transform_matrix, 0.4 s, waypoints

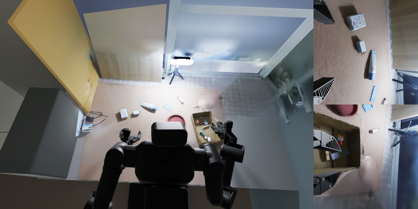R 349 -406 145, 77 18 -62, 22 -98 -1, 46. L 275 234 101, 81 -9 -57, -12 -99 -1, 108. Camera -142 39 1366, 45 2 -89, 6 -100 1
right matrix: 0.604 0.222 0.766 0.349 0.131 -0.975 0.179 -0.406 0.786 -0.007 -0.618 0.145; gripper: 0.046
left matrix: 0.567 -0.120 0.815 0.275 -0.073 -0.993 -0.095 0.234 0.820 -0.006 -0.572 0.101; gripper: 0.108

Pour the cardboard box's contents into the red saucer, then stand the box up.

right matrix: 0.629 0.212 0.748 0.334 0.136 -0.977 0.163 -0.439 0.765 -0.001 -0.643 0.108; gripper: 0.042
